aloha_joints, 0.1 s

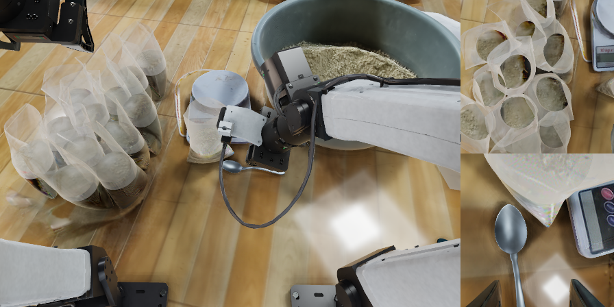R joints 24 78 42 -27 -12 -55, 268 -42 69, 32 37 -87, 94 -19 27, 45. L joints 12 76 98 -84 5 12, 270 241 308, 46 1 -89, -2 -100 -2, 98. Camera -80 -6 545, 58 1 -81, 2 -100 -1
[0.206, 1.330, 1.703, -1.472, 0.087, 0.208, 1.00, 0.419, 1.369, 0.735, -0.465, -0.206, -0.964, 0.46]

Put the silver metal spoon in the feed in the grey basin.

[0.206, 1.330, 1.703, -1.472, 0.087, 0.208, 1.00, 0.421, 1.384, 0.731, -0.465, -0.196, -0.987, 0.37]
